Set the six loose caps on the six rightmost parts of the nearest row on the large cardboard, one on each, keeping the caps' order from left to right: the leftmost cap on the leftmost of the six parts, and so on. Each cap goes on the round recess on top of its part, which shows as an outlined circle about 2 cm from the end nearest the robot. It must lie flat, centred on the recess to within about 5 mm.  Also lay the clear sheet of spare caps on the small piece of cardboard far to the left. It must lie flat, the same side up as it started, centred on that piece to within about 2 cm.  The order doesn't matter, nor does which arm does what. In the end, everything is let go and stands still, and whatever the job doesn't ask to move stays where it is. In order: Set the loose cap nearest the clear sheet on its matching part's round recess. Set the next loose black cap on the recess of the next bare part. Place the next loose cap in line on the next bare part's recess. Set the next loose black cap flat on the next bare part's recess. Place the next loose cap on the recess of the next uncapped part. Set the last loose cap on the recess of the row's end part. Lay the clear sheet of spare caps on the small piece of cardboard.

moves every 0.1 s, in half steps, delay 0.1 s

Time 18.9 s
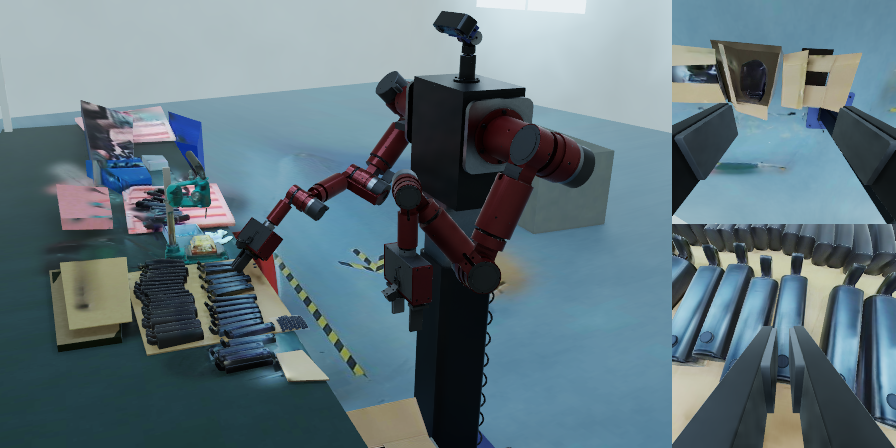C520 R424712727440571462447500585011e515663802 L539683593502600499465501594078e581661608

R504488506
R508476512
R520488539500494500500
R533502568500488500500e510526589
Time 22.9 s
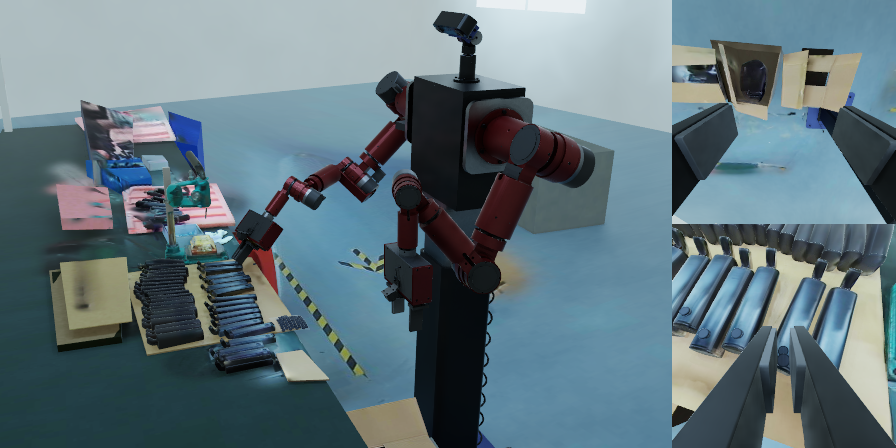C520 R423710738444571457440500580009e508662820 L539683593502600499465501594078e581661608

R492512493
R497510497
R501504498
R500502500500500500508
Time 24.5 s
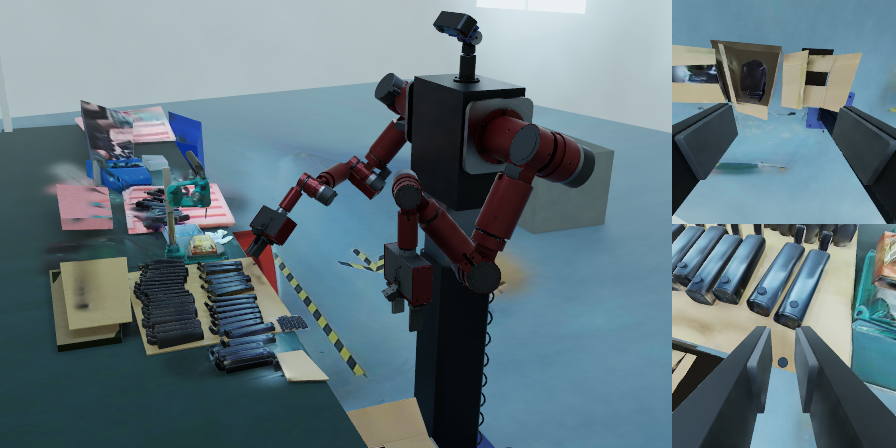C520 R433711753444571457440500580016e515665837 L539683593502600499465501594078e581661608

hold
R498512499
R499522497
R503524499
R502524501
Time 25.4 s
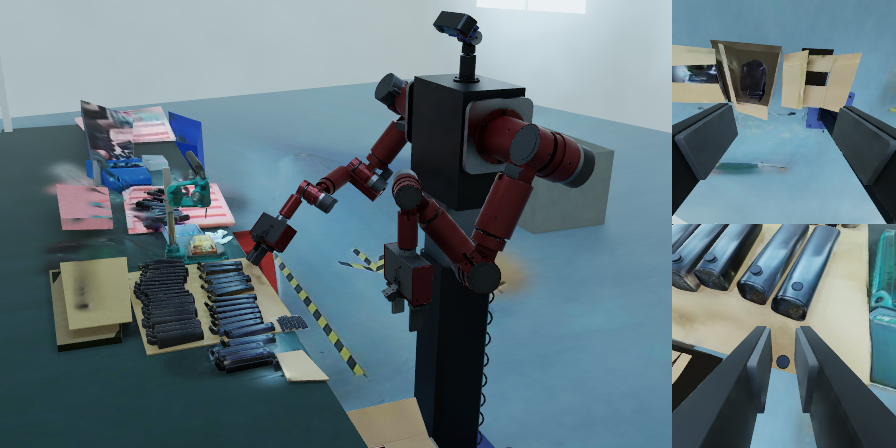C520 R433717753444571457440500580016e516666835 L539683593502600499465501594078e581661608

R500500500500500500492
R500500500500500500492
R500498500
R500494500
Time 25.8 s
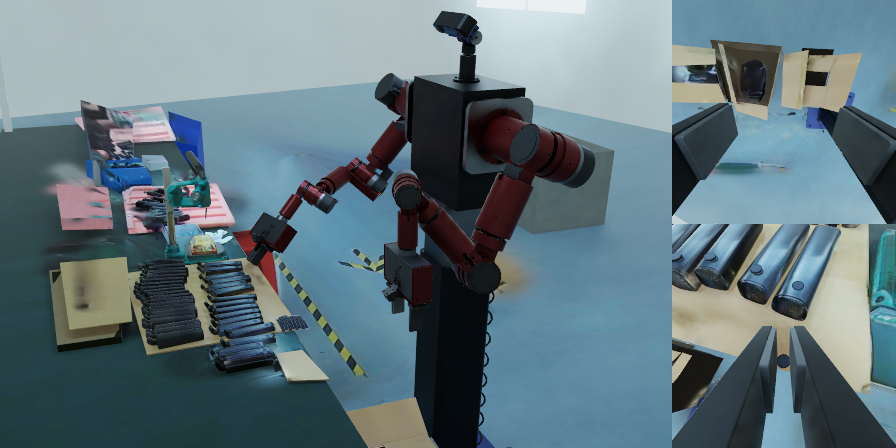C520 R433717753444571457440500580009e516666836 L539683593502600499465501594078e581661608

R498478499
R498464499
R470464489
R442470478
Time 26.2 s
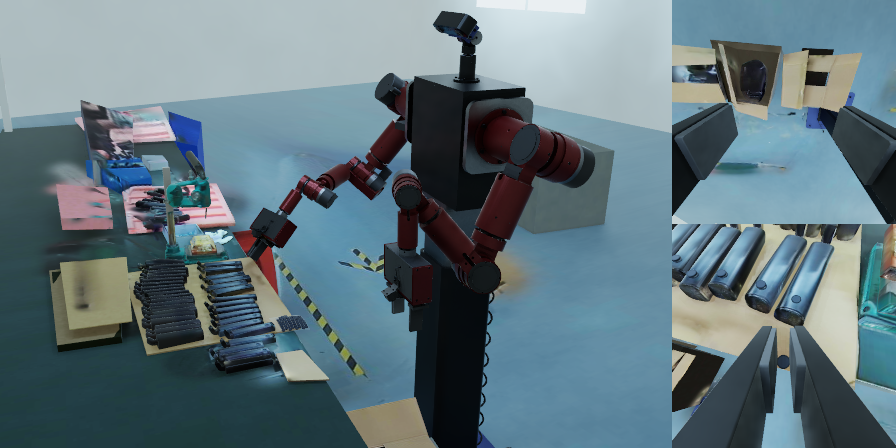C520 R432712752444571458440500580009e514665835 L539683593502600499465501594078e581661608

R446480478
R459490483
R482498491
R497498497
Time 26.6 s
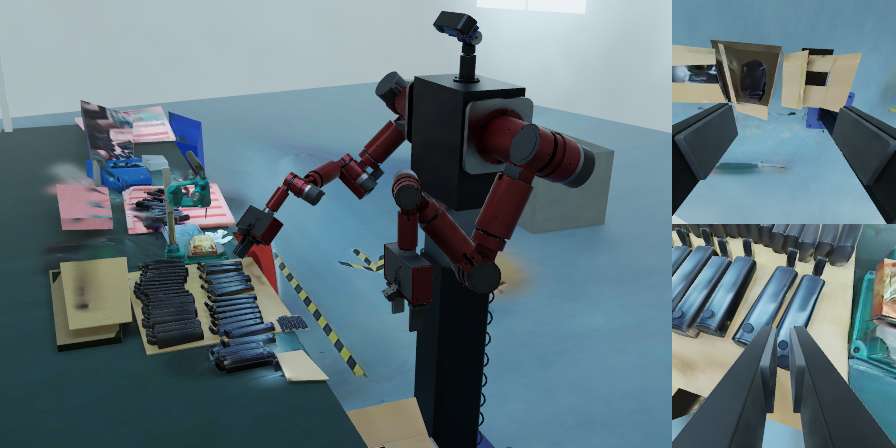C520 R423710749444571457440500580008e508661830 L539683593502600499465501594078e581661608

hold
hold
hold
R499498502500500500510
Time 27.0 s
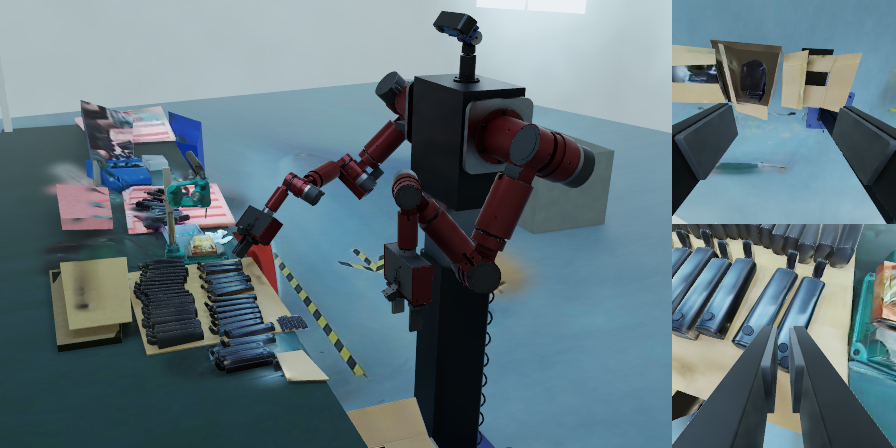C520 R422710749444571457440500580008e507661830 L539683593502600499465501594078e581661608

R499498502500500500510
R497498503
R497496503
hold
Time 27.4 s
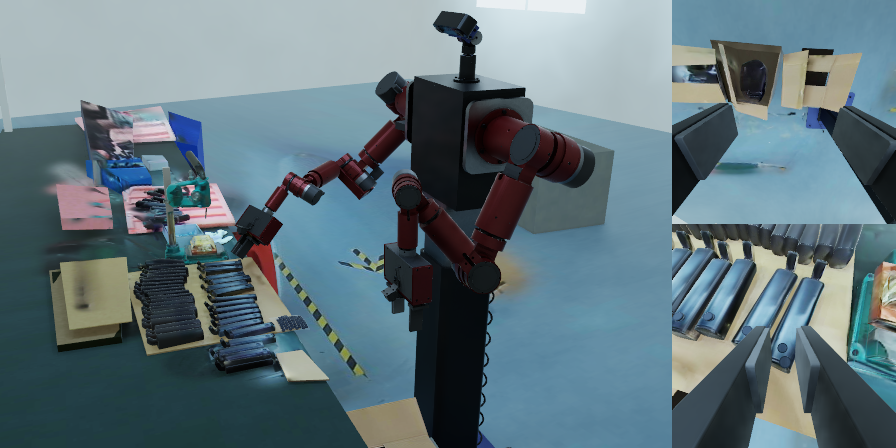C520 R422709749444571457440500580017e507661830 L539683593502600499465501594078e581661608

hold
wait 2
R500510500
R500520500
R502516501
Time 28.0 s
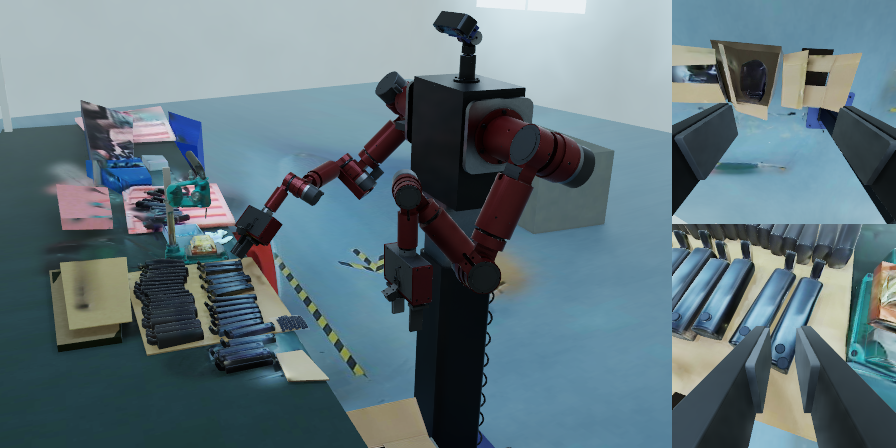C520 R422710749444571457440500580017e507661830 L539683593502600499465501594078e581661608

R502510501
R502506501
hold
R500500500500502500491e491492507
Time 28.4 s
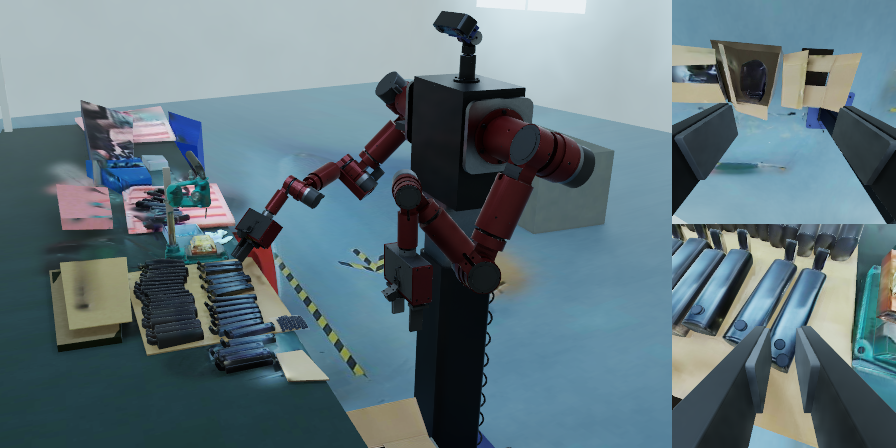C520 R422712749444571457440500580017e508661830 L539683593502600499465501594078e581661608

R500500500500502500491e490492509
R499498502
R501494498
R501488496
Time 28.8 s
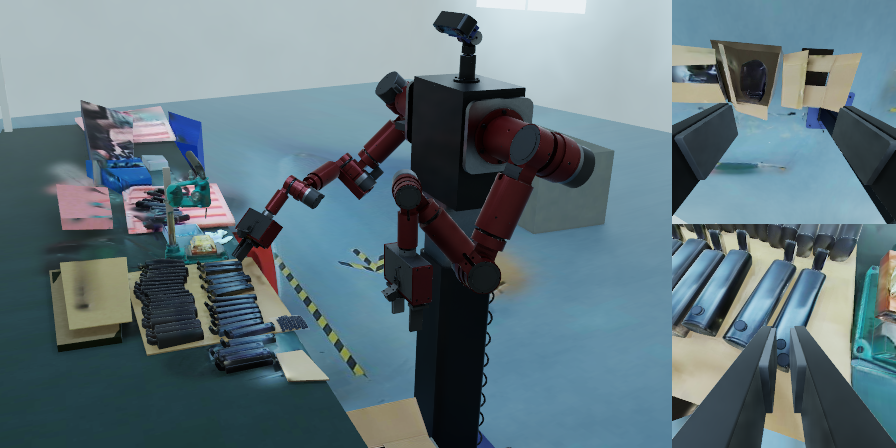C520 R422712749444571458440500580009e507661830 L539683593502600499465501594078e581661608

R501482496
R501490498
hold
hold
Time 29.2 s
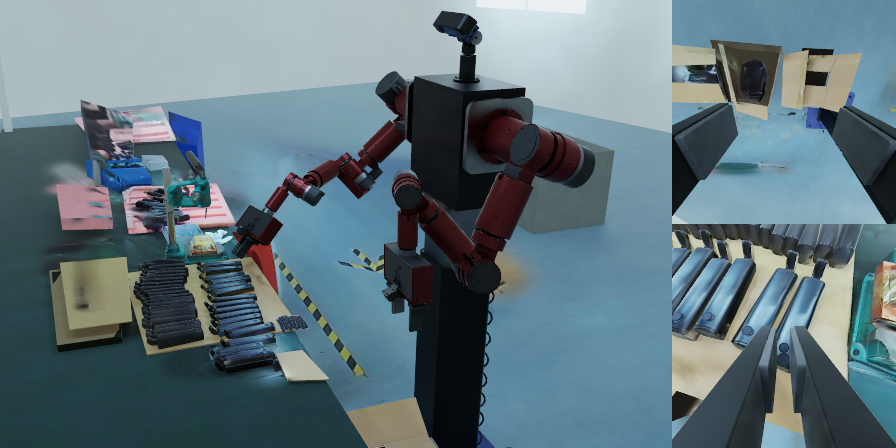C520 R422710749444571458440500580009e506660830 L539683593502600499465501594078e581661608

hold
R493502495 L491504512494508504500
R487504489 L483510523488516508500
R489508490 L471518543478530513500
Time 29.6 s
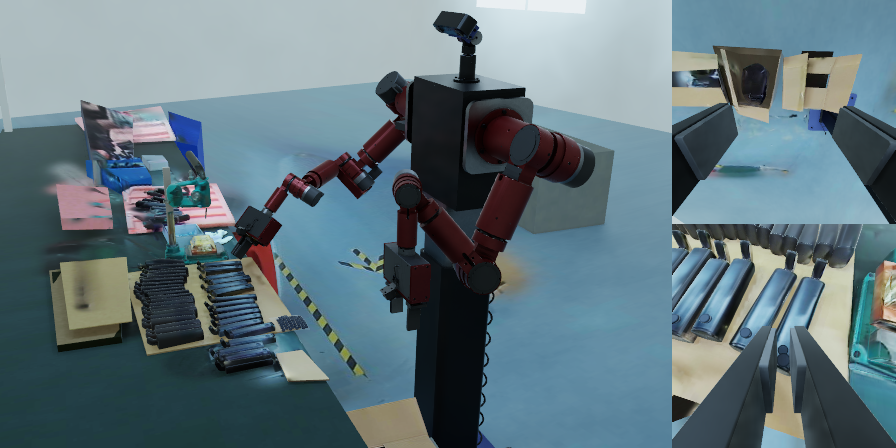C520 R421710748443571458440500580009e506660830 L538683595499600496469504595078e582662608

R492510493 L460524558470538517500
R495508496 L460526562470542517500
R499506497 L460526562470542519500
R500504500500500500508 L459528564470542519500
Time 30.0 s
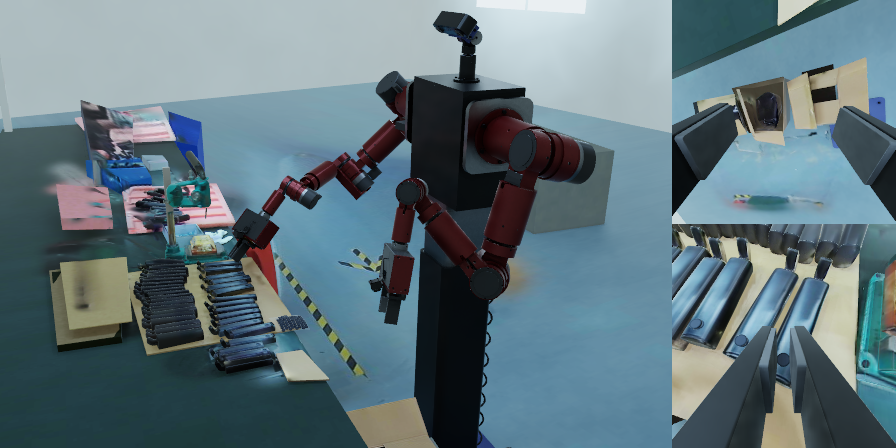C520 R420712747443571458440500580009e505659828 L528687606481595477495523597078e587667611

R502500501500500500508 L459528570470542517500
R504486501 L462528563468542516500
R506474500 L460526562470542519500
R536474501501506498518 L460526562470542519500e535520520
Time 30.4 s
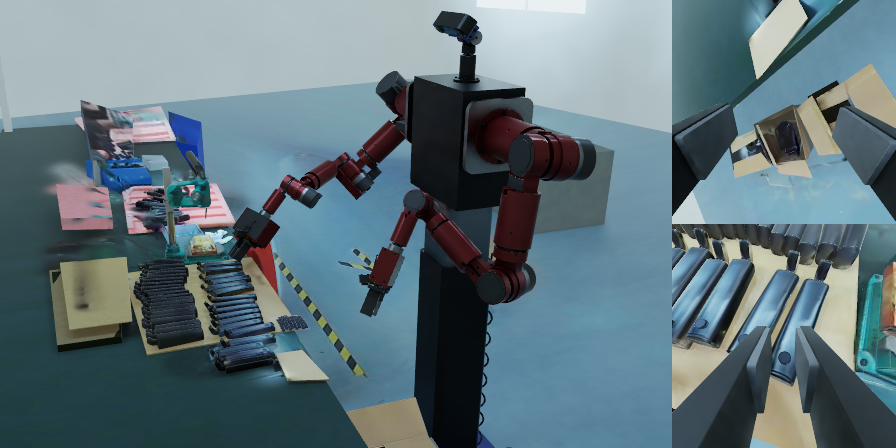C520 R421710747444571458440500580017e506660828 L518692621458584465519546587078e593671613

R565478503501510496518 L460526562468542518500e537522527
R587482500502512494526 L462530567470540517500
R600482501505514493522 L460528562468542518500
R592484498503512492522 L458526561468542518500e545520529
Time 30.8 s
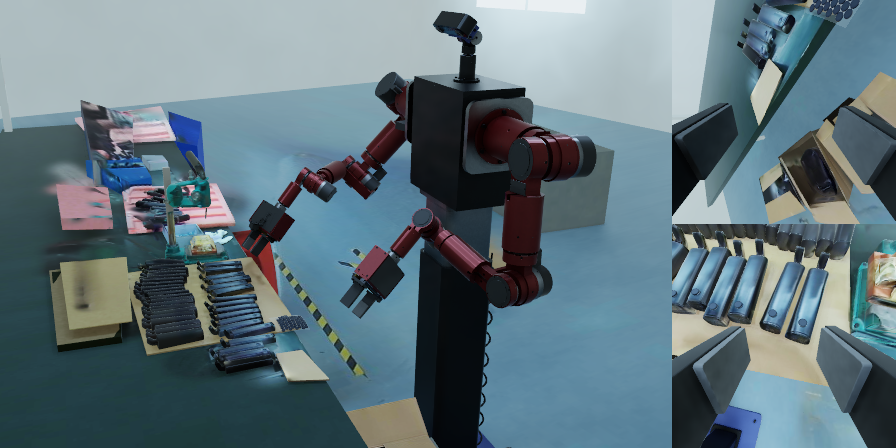C520 R435705748442574465448500585053e511663830 L508697635434566465535569563078e599674616

R578486497500510494516 L464530563468538516500e534514523
R555490497501508496510 L462530563470538519500
R536496496501504498506 L459528564470542519500
R518498496 L460524558468540518500e501500498
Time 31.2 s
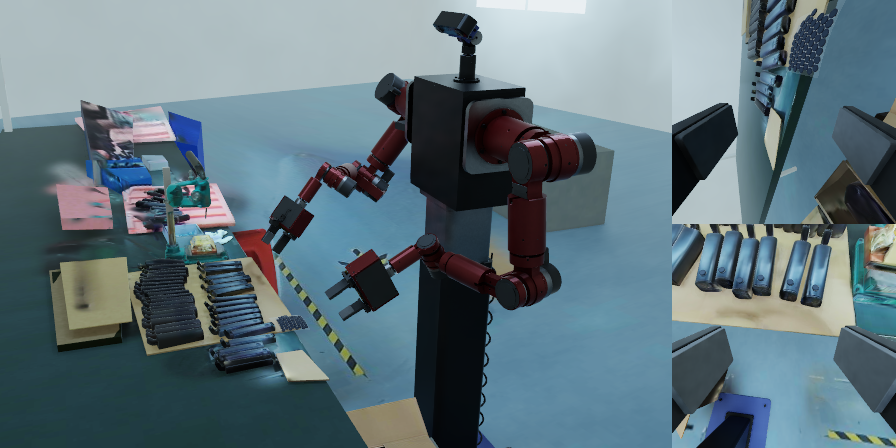C520 R449702748443576471454500589078e516667829 L498702649415547475538587532078e604677618

R505500498 L460524556470536519500e493498502
L472520541478526513500
L480512527484518509500
L489506513492510504500e505502508
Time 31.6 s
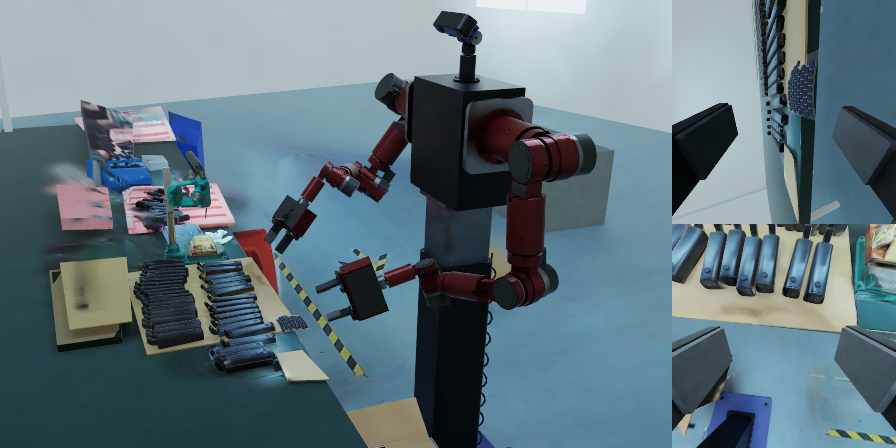C520 R451702748443577471454500589078e517667828 L491707660406532490532595505078e603676618

Le515506512
hold
hold
hold
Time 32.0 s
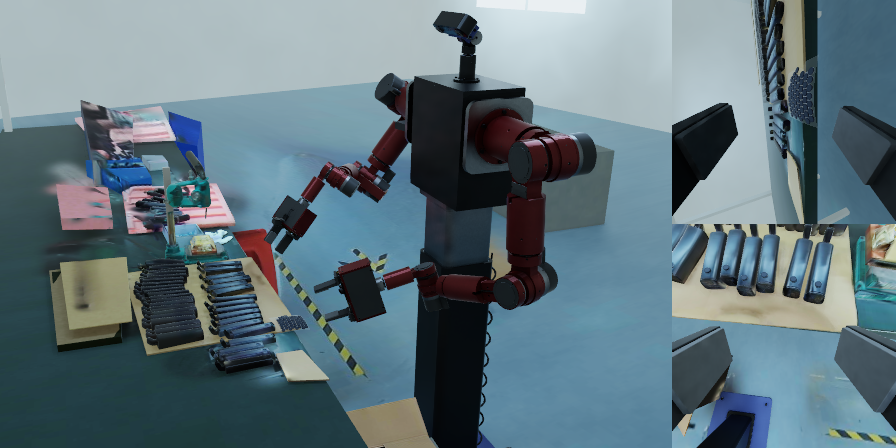C520 R451702748443577471454500589078e517667828 L490707661405531492531595503078e603676619

L495516502500500513481
L489534502499500525481
L478552502496500535461
L467562503494500545465e406474591
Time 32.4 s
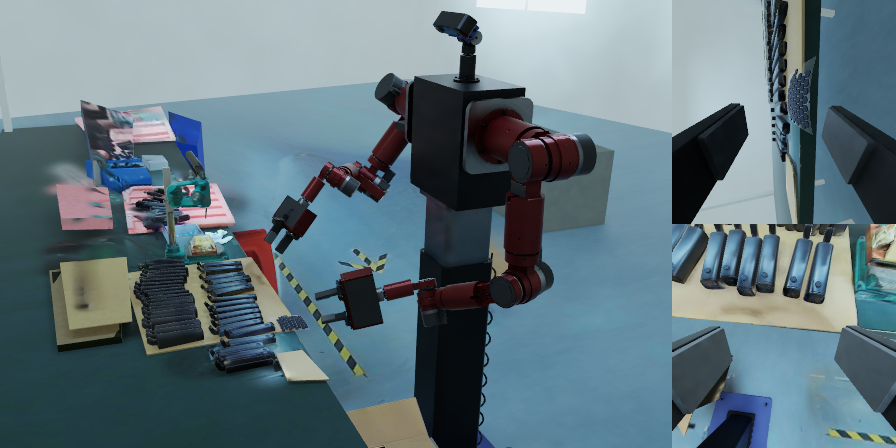C520 R451702748443577471454500589078e517667828 L488712661402517491517598503052e599675622

L454534504497500526482e410468586
L445514510500502506500e418460566
L456498503
L470494500
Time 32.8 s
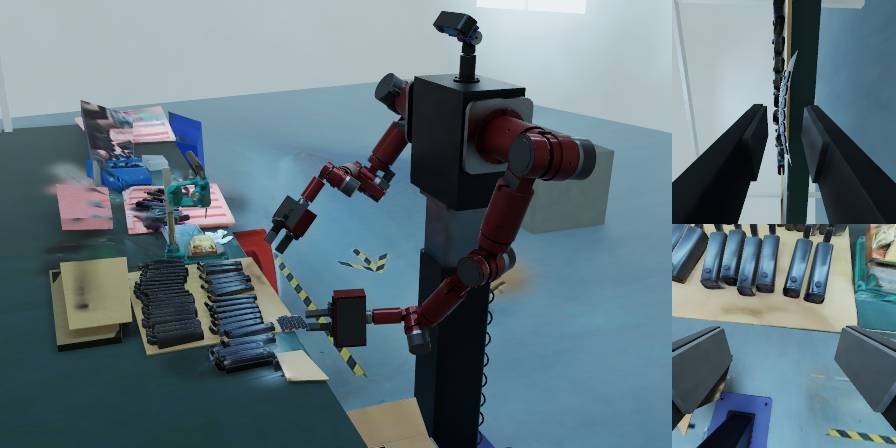C520 R451702748443577471454500589078e517667828 L479719661400502491502600500027e584670635

L485496501502500501479
L495494502501500503479
L500498500500500500495
Le513508499
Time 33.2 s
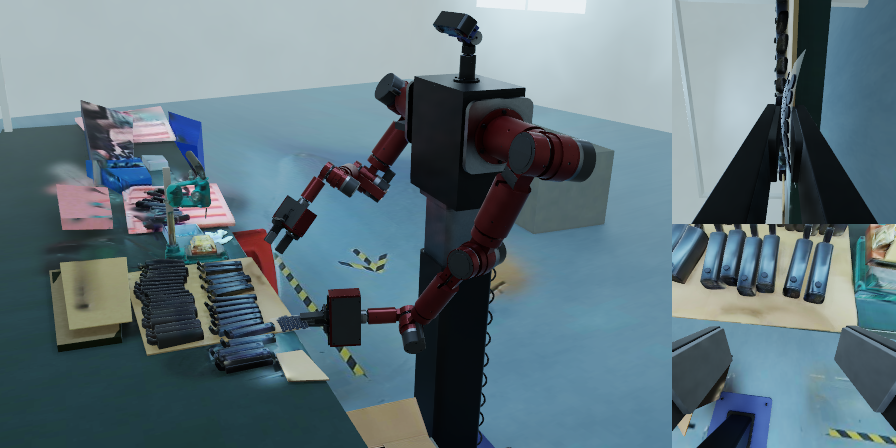C520 R451702748443577471454500589078e517667828 L476718661400502491502600500007e580667637

L501482496
L501466496501498503500
L504466495e545524482
L501466498499500504500
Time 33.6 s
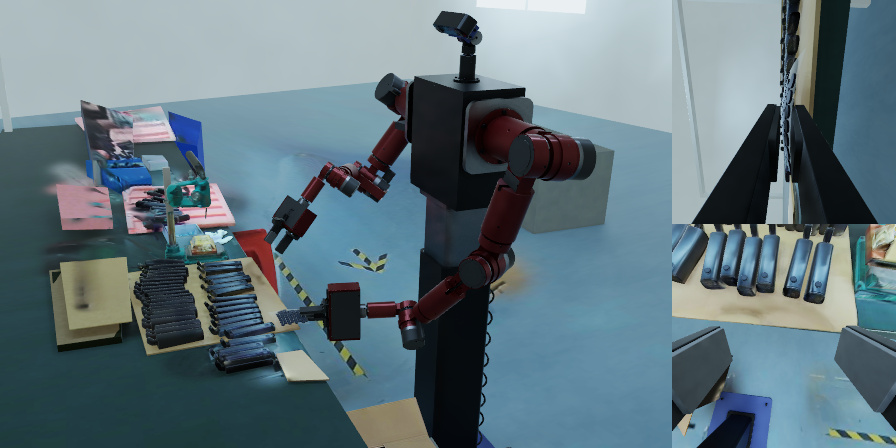C520 R451702748443577471454500589078e517667828 L476714662400501491501600501007e586671634

L501480492
L500494494
L500496496
hold
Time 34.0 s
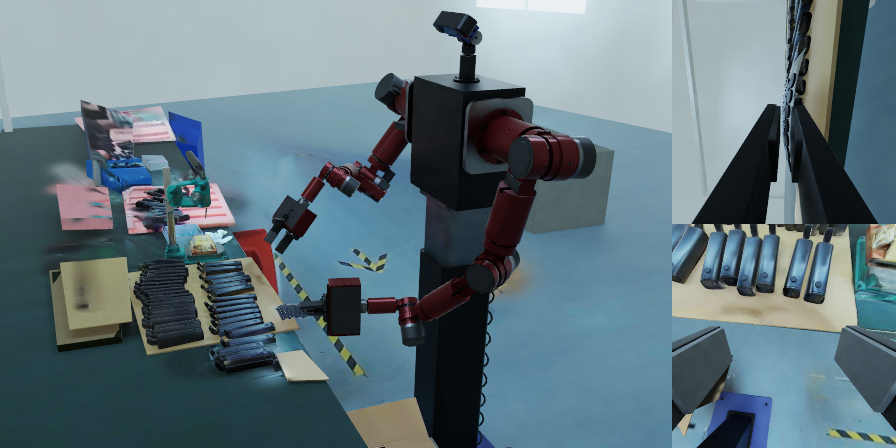C520 R451702748443577471454500589078e517667828 L476711661400500491500600501007e589672633

hold
hold
hold
hold
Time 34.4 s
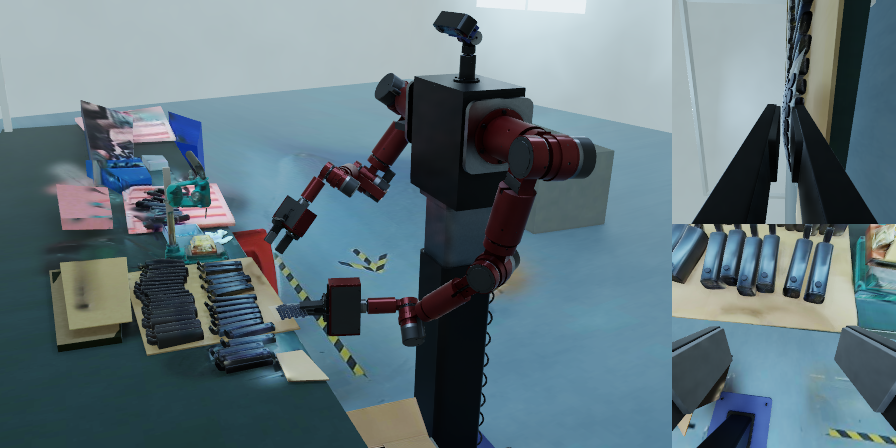C520 R451702748443577471454500589078e517667828 L476710661400500491500600500007e590673632

hold
L503498482500500496500
L507496464501502492500
L516494427504502489500
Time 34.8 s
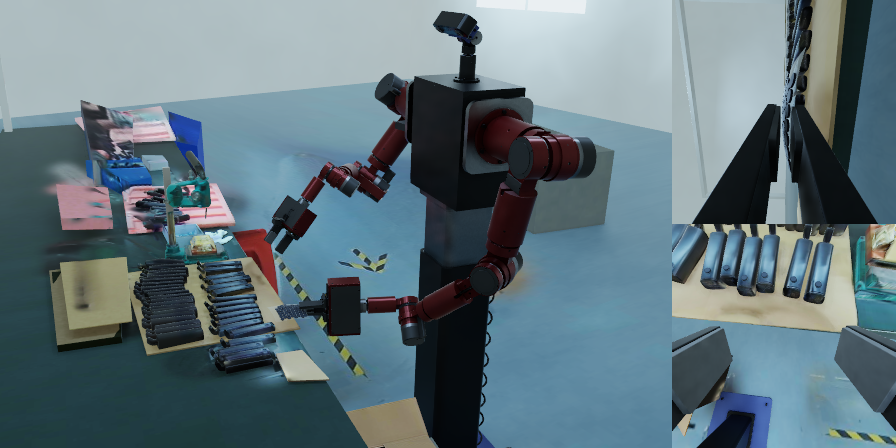C520 R451702748443577471454500589078e517667828 L476710659400502491502600500007e593673629

L519492398506502485500
L522492382504502482500
L524490377505502481500
L525488375507502481500
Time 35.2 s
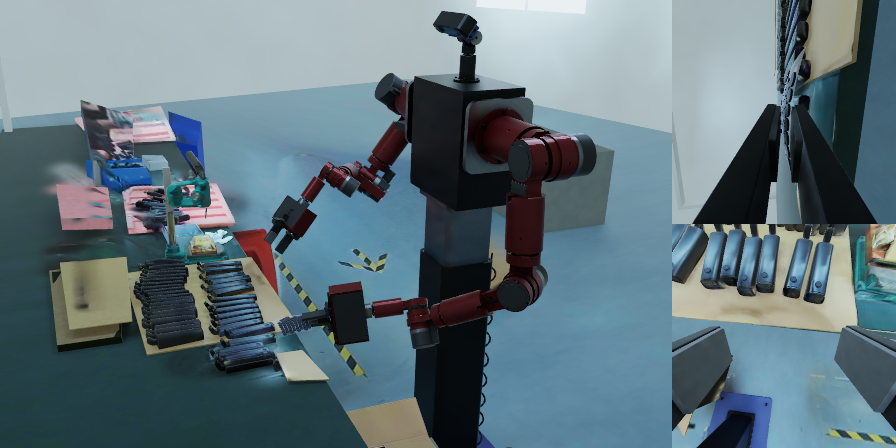C520 R451702748443577471454500589078e517667828 L480708638401515494515599505007e605674612

L522486376505502481500
L522488384504502482500
L520488394504502484500e517448408
L512512434502502490500e506470449
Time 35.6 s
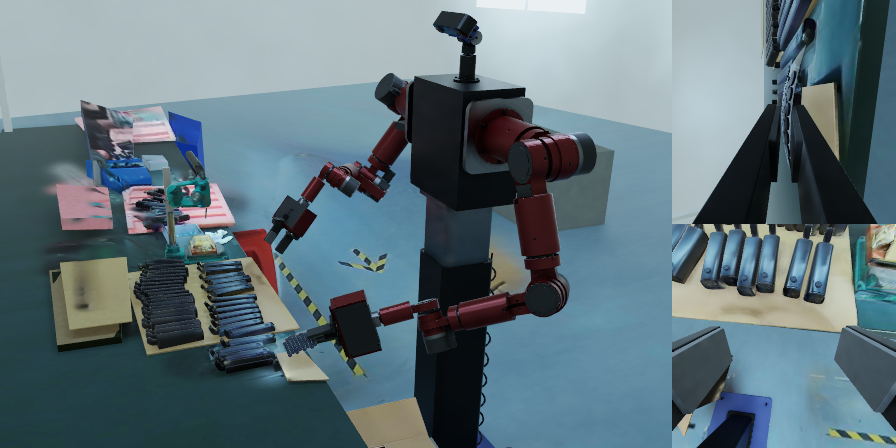C520 R451702748443577471454500589078e517667828 L485706613405530497530595511007e614669595

L505534470
L502534488
L500522496
L498510499
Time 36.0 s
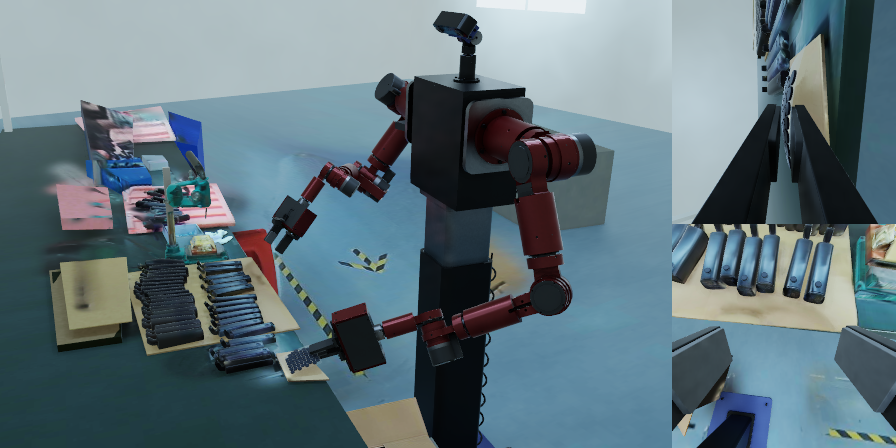C520 R451702748443577471454500589078e517667828 L486711606405533498532594510007e615667591

hold
hold
hold
L500498500501500498512
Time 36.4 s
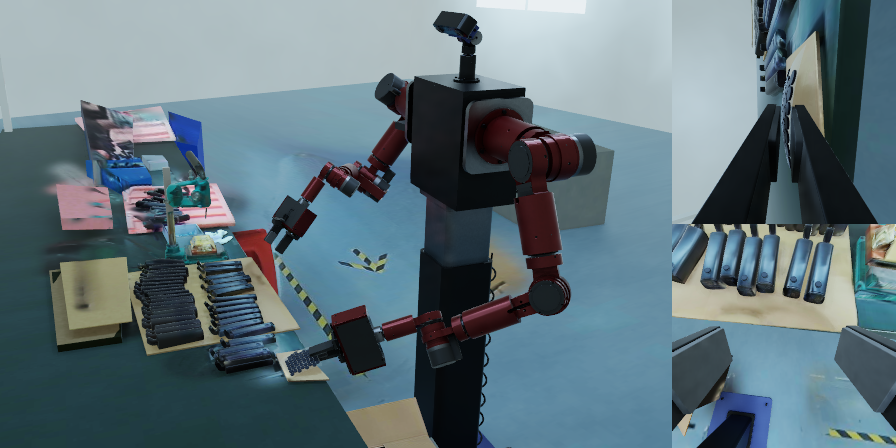C520 R451702748443577471454500589078e517667828 L486712606405533498532594510007e615667591

L500500500501500498512
L509504503
L519506505
L529506509
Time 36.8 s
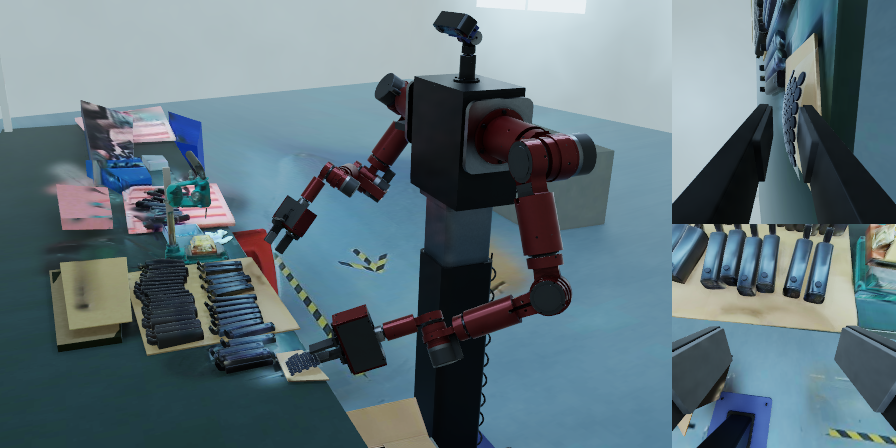C520 R451702748443577471454500589078e517667828 L487712606406533498532594510019e616667591

L533502510
L535492509
L537482509
L553464511500500500509
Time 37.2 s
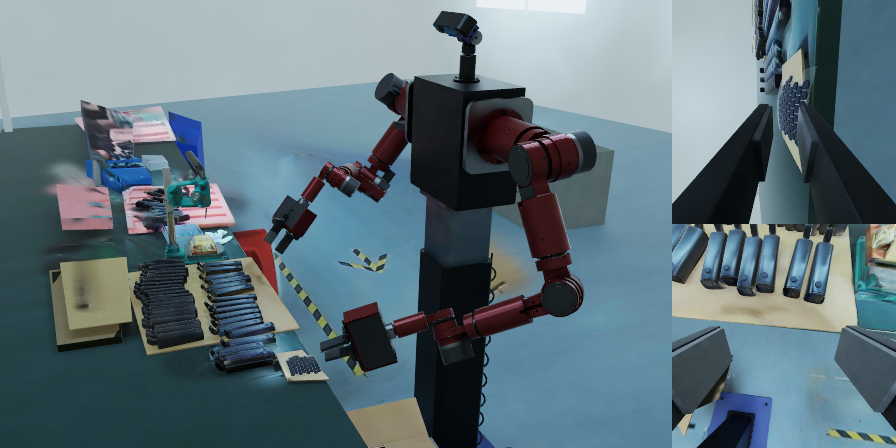C520 R451702748443577471454500589078e517667828 L494711608406533498532594510019e623667591

L568448512500500500509
L580460515499502497539
L586474517500502496537
L564486511501502496533
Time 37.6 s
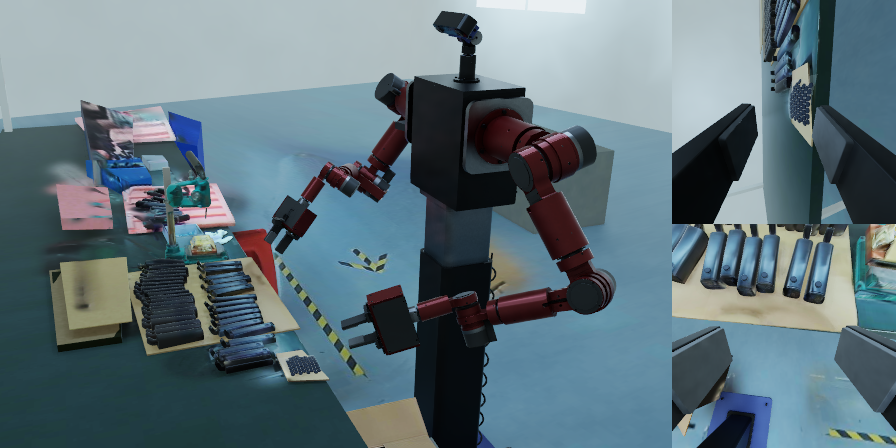C520 R451702748443577471454500589078e517667828 L508701611405532497531594510054e634662586

L540496506501502498514
L518500503
L506502502e500494494
Le496496492
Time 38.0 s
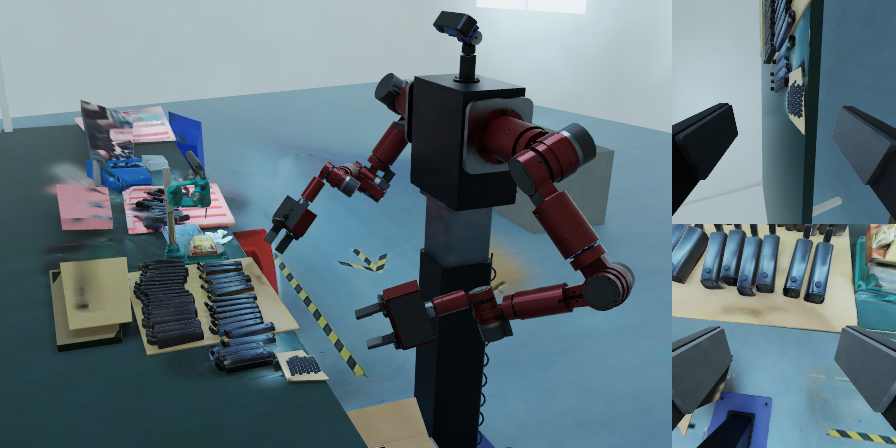C520 R451702748443577471454500589078e517667828 L516699612405532498532594511078e641659584

hold
hold
hold
hold
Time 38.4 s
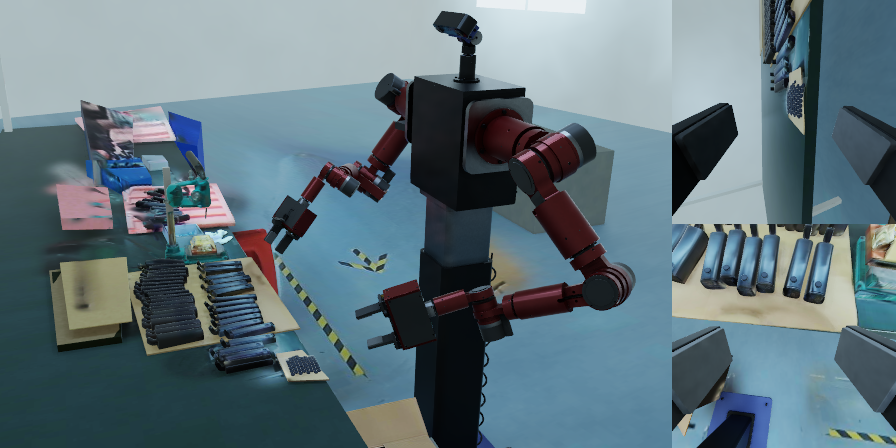C520 R451702748443577471454500589078e517667828 L516699612405533498532594511078e641659583

hold
hold
hold
hold
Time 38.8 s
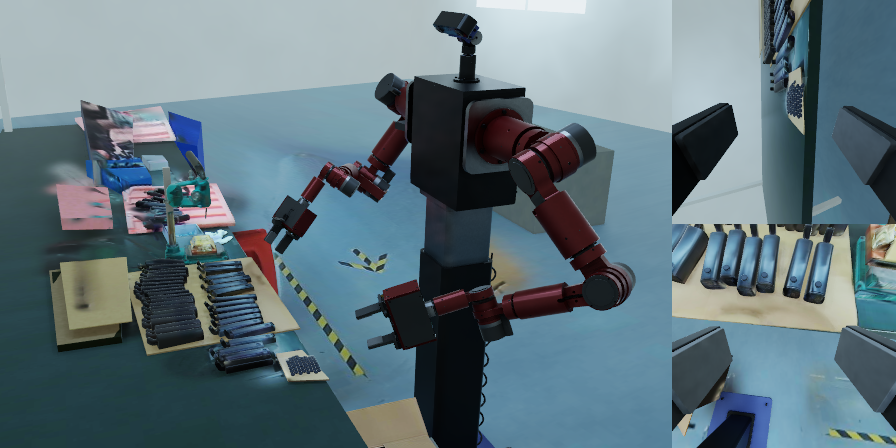C520 R451702748443577471454500589078e517667828 L516699612406533498532594511078e641659583

hold
hold
hold
hold
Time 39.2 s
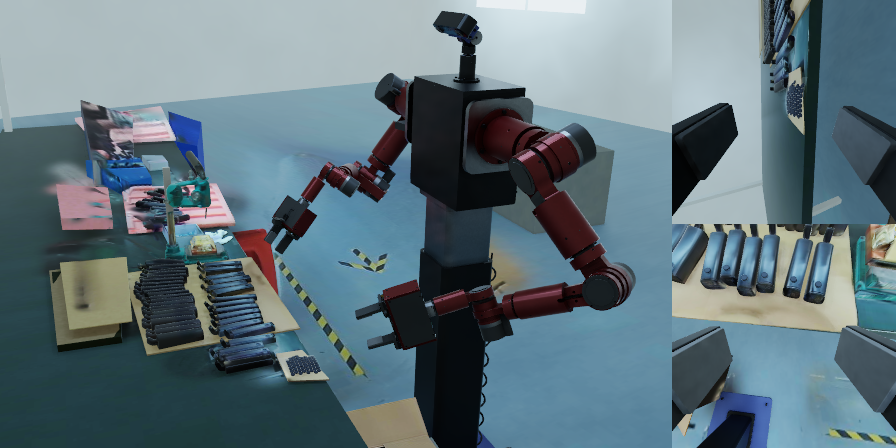C520 R451702748443577471454500589078e517667828 L516699612406533498532594511078e641659583

hold
hold
hold
hold
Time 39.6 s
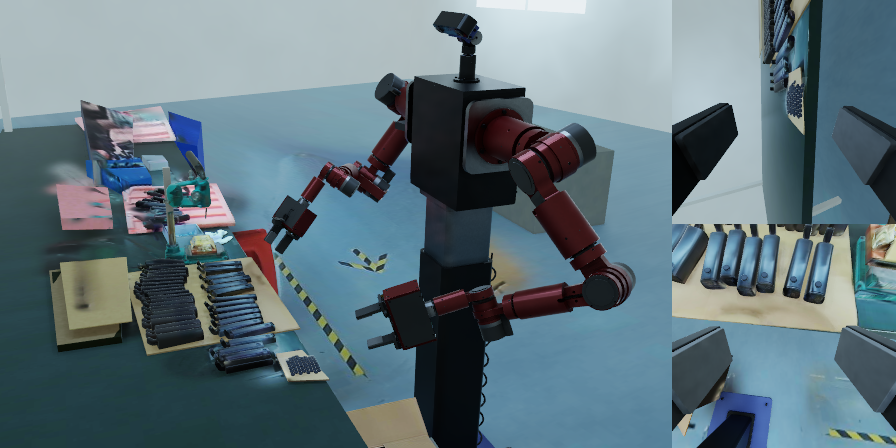C520 R451702748443577471454500589078e517667828 L516699612406533498532594511078e641659583

done
